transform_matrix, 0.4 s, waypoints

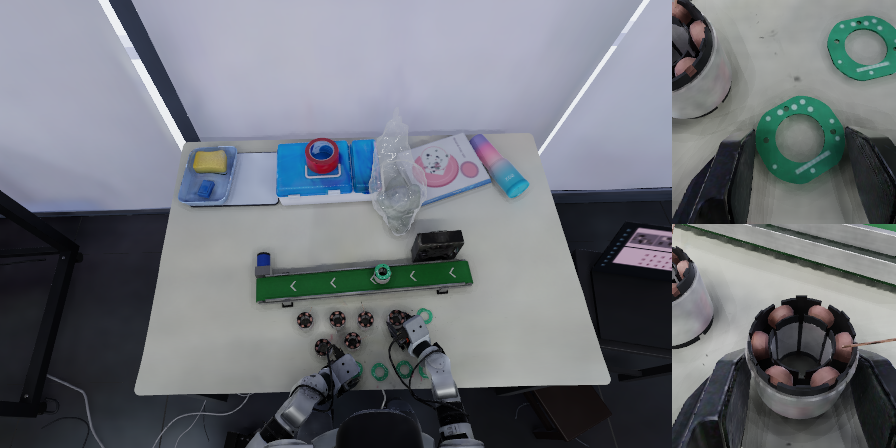R 315 -93 19, 77 47 -43, 51 -86 -1, 44. L 191 27 10, 37 -62 -69, -86 -52 1, 43. Camera 51 51 1084, 46 1 -89, 0 -100 -2
right matrix: 0.376 0.514 0.771 0.315 0.213 -0.858 0.467 -0.093 0.902 -0.011 -0.432 0.019; gripper: 0.044
left matrix: 0.362 -0.856 0.370 0.191 -0.589 -0.518 -0.621 0.027 0.722 0.007 -0.691 0.010; gripper: 0.043

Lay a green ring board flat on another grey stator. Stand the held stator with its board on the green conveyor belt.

right matrix: 0.376 0.520 0.767 0.313 0.217 -0.854 0.473 -0.091 0.901 -0.011 -0.434 0.067; gripper: 0.033
left matrix: 0.363 -0.862 0.354 0.204 -0.599 -0.507 -0.619 0.026 0.713 0.013 -0.701 0.066; gripper: 0.032
